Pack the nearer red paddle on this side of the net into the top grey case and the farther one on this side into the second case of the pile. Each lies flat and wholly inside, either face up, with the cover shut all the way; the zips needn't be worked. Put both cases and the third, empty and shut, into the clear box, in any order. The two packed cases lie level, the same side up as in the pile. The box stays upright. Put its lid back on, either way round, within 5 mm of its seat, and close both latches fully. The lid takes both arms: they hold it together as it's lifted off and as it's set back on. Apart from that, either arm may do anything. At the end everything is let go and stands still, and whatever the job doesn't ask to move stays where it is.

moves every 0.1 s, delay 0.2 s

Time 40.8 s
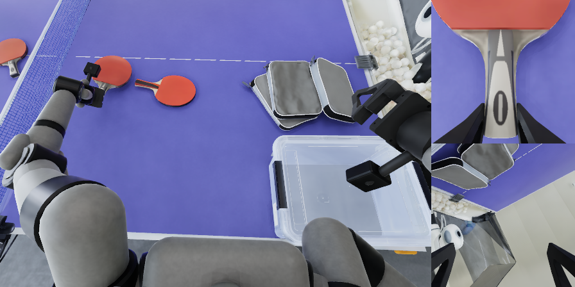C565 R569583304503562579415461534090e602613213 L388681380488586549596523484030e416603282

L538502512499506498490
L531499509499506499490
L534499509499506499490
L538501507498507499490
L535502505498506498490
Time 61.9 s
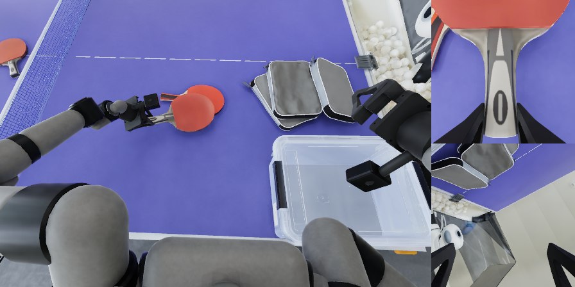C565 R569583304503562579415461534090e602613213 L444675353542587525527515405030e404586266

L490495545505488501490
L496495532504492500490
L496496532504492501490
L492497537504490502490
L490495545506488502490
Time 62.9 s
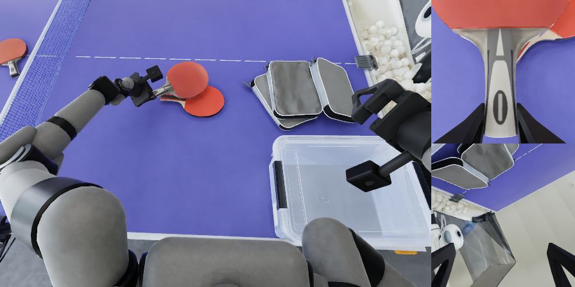C565 R569583304503562579415461534090e602613213 L440676383532585543550524417030e414599280

L496493524503494501490
L494494515502495501490
L495494513502496501490
L493494514502496501490
L493493515502496501490
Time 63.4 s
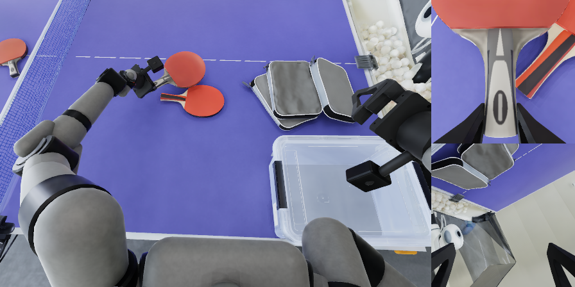C565 R569583304503562579415461534090e602613213 L440676392527583548556526422030e421602286

L495493513502496501490
L496493512502496501490
L496494512502496501490
L493494512502496501490
L494493510502497501490
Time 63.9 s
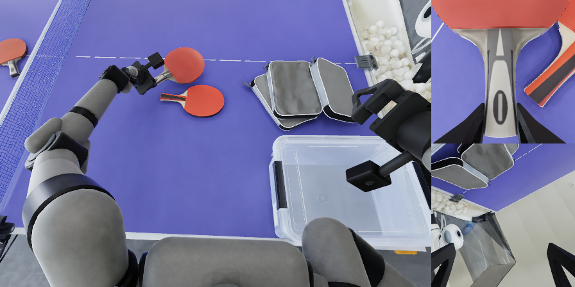C565 R569583304503562579415461534090e602613213 L440675396525583550559528424030e424603288

L496493507
L496493505
L494494504
L494494504
L495495504
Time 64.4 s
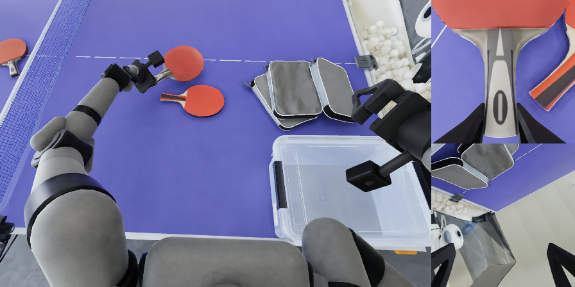C565 R569583304503562579415461534090e602613213 L439675398524583551560529425030e426603290

L497497503
L499499501
hold
hold
hold
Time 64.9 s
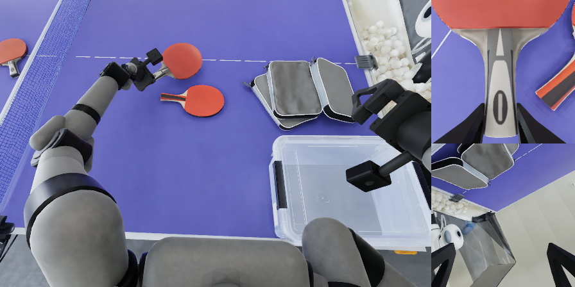C565 R569583304503562579415461534090e602613213 L438674399523582552561530426030e426603290

hold
L500515500
L500530500
L503526499
L507524493497503498490
L506518493496506497490
L505508491496512496490
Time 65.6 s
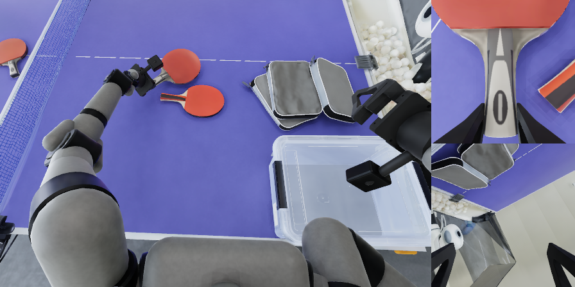C565 R569583304503562579415461534090e602613213 L437684398522583551561529426030e429606291

L506505485495517496490
L506502479497519498490
L504503475500518499490
L501504479500511499490
L503506485499505499490
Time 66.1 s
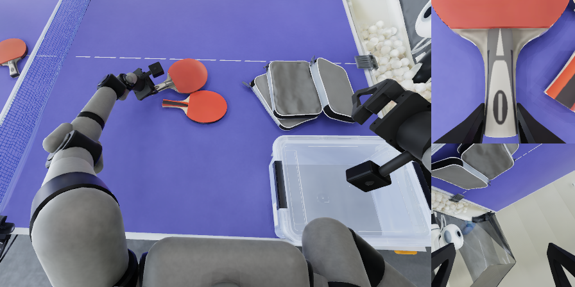C565 R569583304503562579415461534090e602613213 L439684394535583542544525414030e429606291

L504487489498503500490
L505468490498503499490
L502465483499504500490
L500466477499506500490
L503487465497508500490
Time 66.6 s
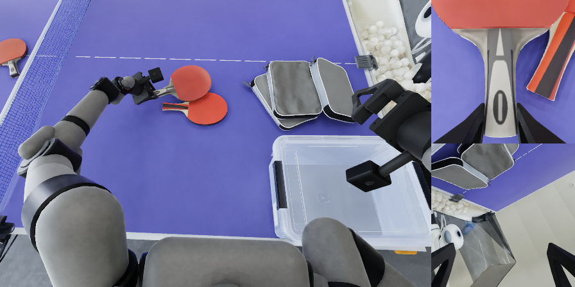C565 R569583304503562579415461534090e602613213 L441679386540584537536523410030e420603284

L503500461496508500490
L504506461496508500490
L507504462497509499490
L508503462497509499490
L508501462497509499490
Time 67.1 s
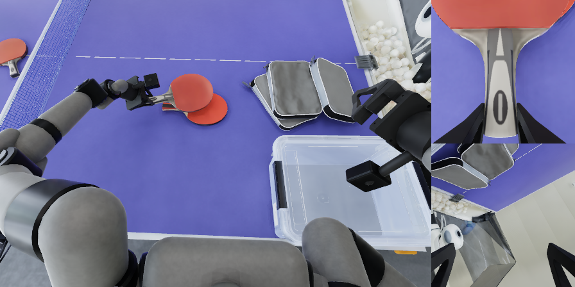C565 R569583304503562579415461534090e602613213 L442674371543586529524520405030e410593275

L507502462497509499490
L508502461497509499490
L508502462497508499490
L509503461497508499490
L508502461497509499490
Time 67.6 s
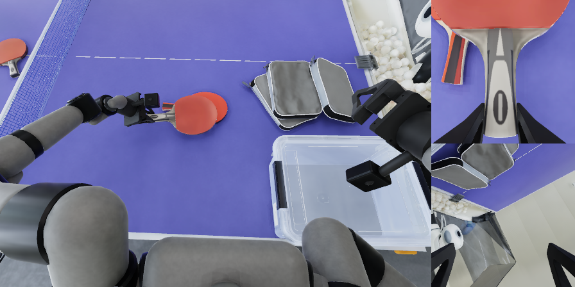C565 R569583304503562579415461534090e602613213 L445675352546587518509515402030e404587268

L508502462497510499490
L507502462497510500490
L507502460497510500490
L508502460496509499490
L507502461496509500490
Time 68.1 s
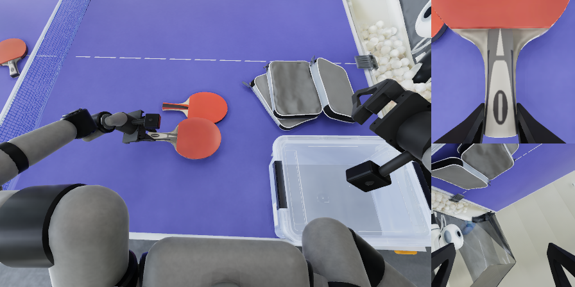C565 R569583304503562579415461534090e602613213 L448676335549587507495511401030e402581261

L508502460497510500490
L509501459497510499490
L508502460496509499490
L507502461497509500490
L508502462497509499490
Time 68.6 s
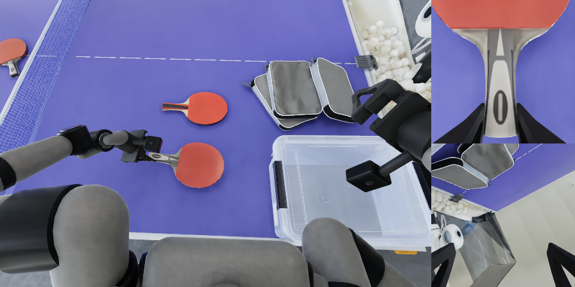C565 R569583304503562579415461534090e602613213 L451677316549587496481506402030e400576255

L507500474498506499490
L505500480498505499490
L505501479498505499490
L506501477497505499490
L506501481498504499490
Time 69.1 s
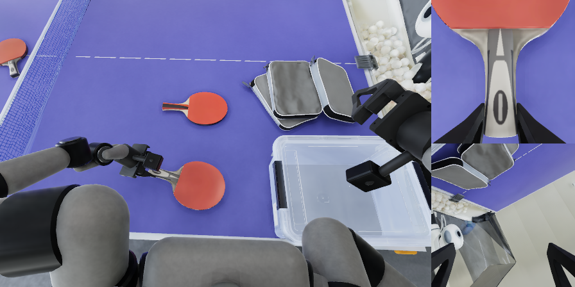C565 R569583304503562579415461534090e602613213 L452677304547587488470503405030e400573251

L506500484498504499490
L505501485498504499490
L504501486498503499490
L504501486498503499490
L505500485498503499490
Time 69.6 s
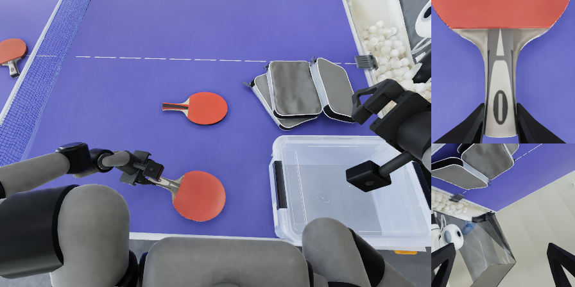C565 R569583304503562579415461534090e602613213 L453678298546587485466502406030e400571250

L505500486498503499490
L505500489498502498490
L503500493
L503500494
L502501494
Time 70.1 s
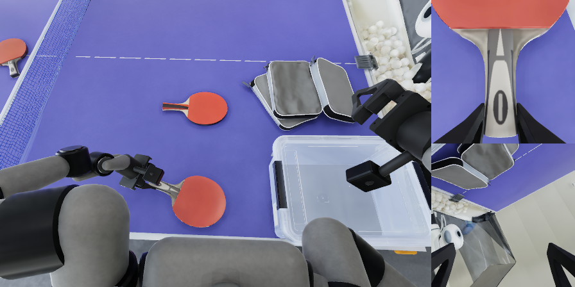C565 R569583304503562579415461534090e602613213 L454678295546587483463501407030e400571249

L502501494
L502501495
L501500495
L501501497
L500501498
hold
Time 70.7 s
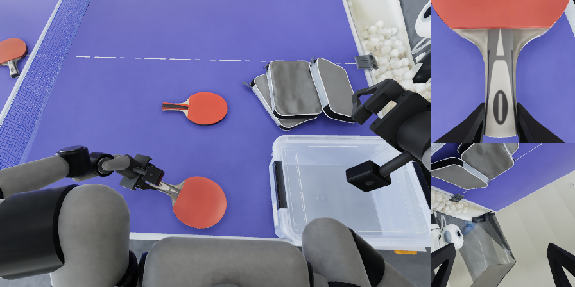C565 R569583304503562579415461534090e602613213 L454678294547587482463501407030e400571249

hold
L499503490500492500490
L496505480500484500490
L494511476499481501490
L494513482500483501490
L497521491500489500490
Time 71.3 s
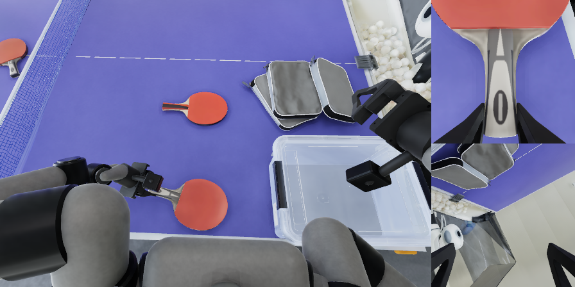C565 R569583304503562579415461534090e602613213 L453680288549586489478501403030e400570246

L501528496500495499490
L499526501
L501518501
L499508504501500501529
L499503506501500501529
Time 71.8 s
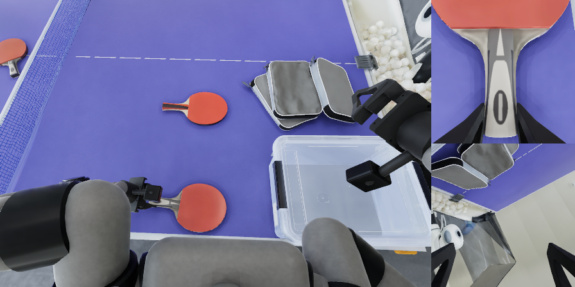C565 R569583304503562579415461534090e602613213 L452690283551586493488499401030e400573247

L497501505501500502527
L496501504501499502508
L496501504
L496502503
L498501503
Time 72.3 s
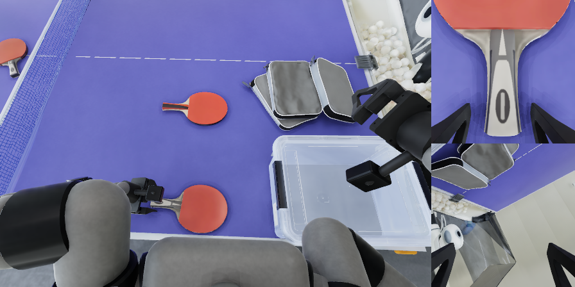C565 R569583304503562579415461534090e602613213 L453691284551586493488499401057e400574248

L491486508
L484472512500500502500
L486471525500500504500
L496479532501500504500
L504489526500500503500
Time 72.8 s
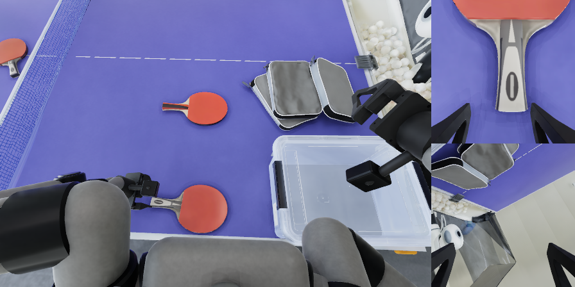C565 R569583304503562579415461534090e602613213 L448686288548588494488500401058e400571247

L508494525499500503500
L509497530499499504500
L510496537500499504500
L508497523
L506498522499500503500
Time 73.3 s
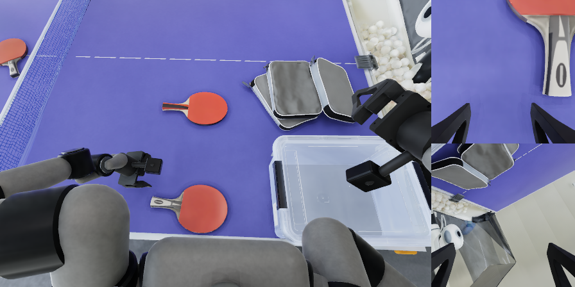C565 R569583304503562579415461534090e602613213 L450681305540592497489501401058e400572251

L506499527498499505500
L507497538500499505500
L509497525
L507499522499500503500
L506499527498500505500
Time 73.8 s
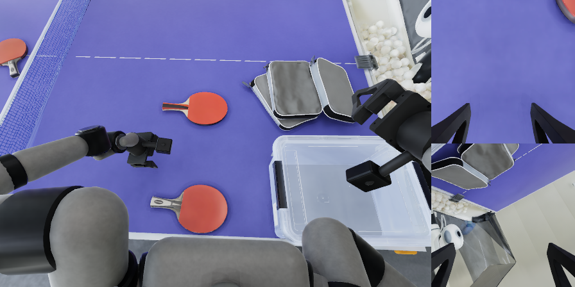C565 R569583304503562579415461534090e602613213 L453680320534594499490502401058e402578259

L507497538500500506500
L508497525500500504500
L507499523499500504500
L505499529499500505500
L505497538500500506500
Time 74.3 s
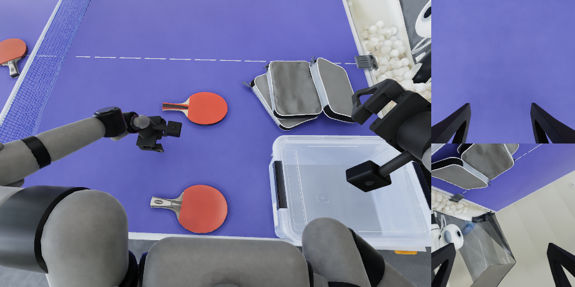C565 R569583304503562579415461534090e602613213 L455680331526597498491500400058e405583267

L509497525
L508499523500500503500
L506500528499499505500
L505497537500499506500
L510495526500501503500
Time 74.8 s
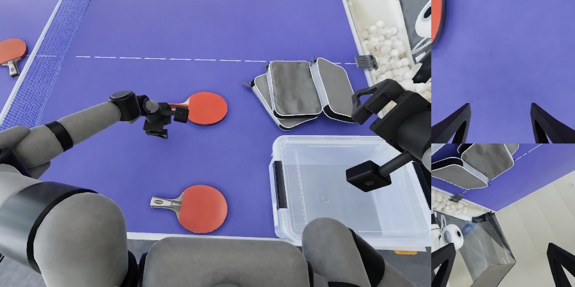C565 R569583304503562579415461534090e602613213 L457679346518598499492500400058e411589276

L508497524500500503500
L506499529499500505500
L505498534499499506500
L511496524500501503500
L510497519500501502500
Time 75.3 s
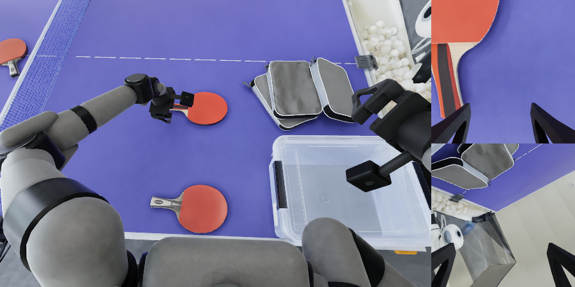C565 R569583304503562579415461534090e602613213 L458679361509600500493500400058e420593285

L506499517499500503500
L503499517499500503500
L508498514
L507498511499501501500
L503499508
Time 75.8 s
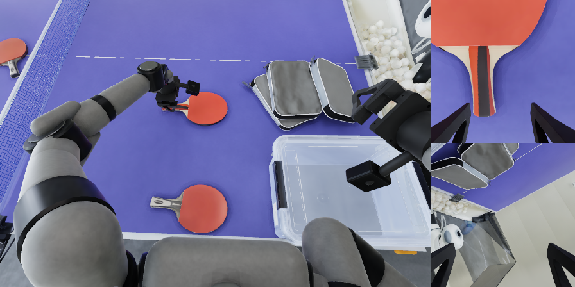C565 R569583304503562579415461534090e602613213 L461678372503600501495501400058e429595292

L504499507499501502500
L503499506
L504498506
L503498507500501501500
L502499504
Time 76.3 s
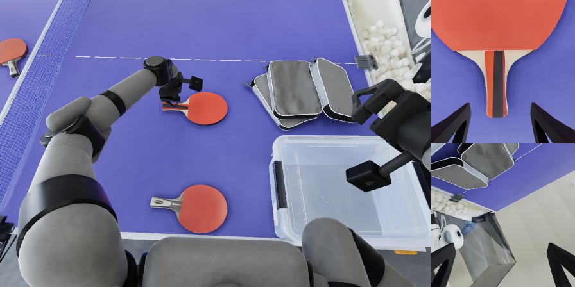C565 R569583304503562579415461534090e602613213 L462677376501600501494501400058e434596295

L503500500
hold
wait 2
L498514501499500500500
L495529504499499500500
L495534503499498500500
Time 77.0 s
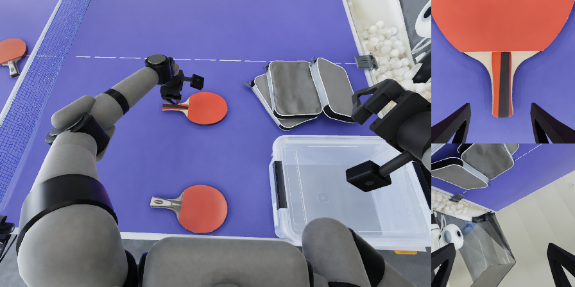C565 R569583304503562579415461534090e602613213 L463677378500600502494502400058e437597296

L501533498
L505524500
L504515501
L503509501
L502505501501500499460
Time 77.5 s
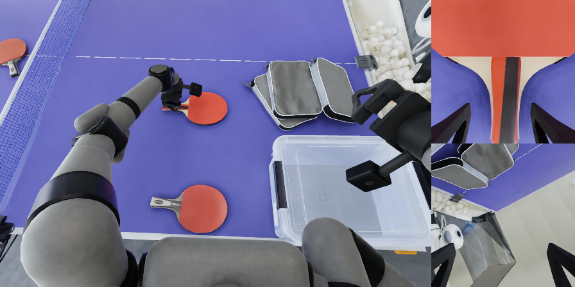C565 R569583304503562579415461534090e602613213 L461691379499600500496500400058e443603298

L501503501501500499460
L501502500500500499460
L501501500500500500471
L501501500500500500471
L501501500500500500471
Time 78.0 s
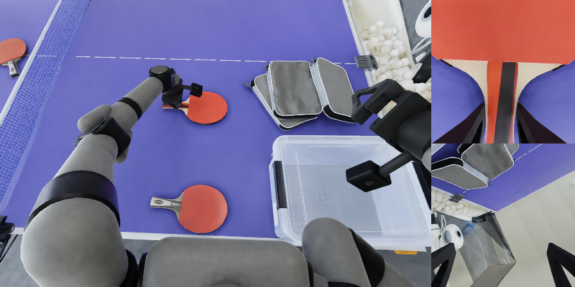C565 R569583304503562579415461534090e602613213 L461691380500600500496500400030e443603298

L501484500
L501466500
L501453501
L496447505
L496467502
L498489499
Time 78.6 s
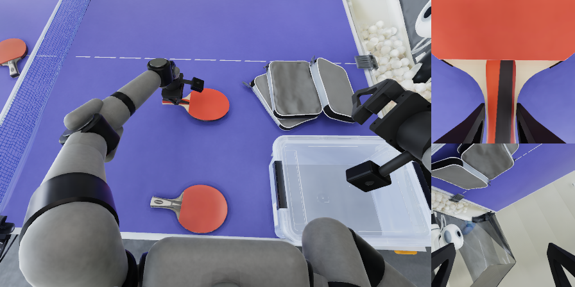C565 R569583304503562579415461534090e602613213 L462680379500600500495500400030e439599297

L500501497
L501503496
L501501497
L501500498
hold
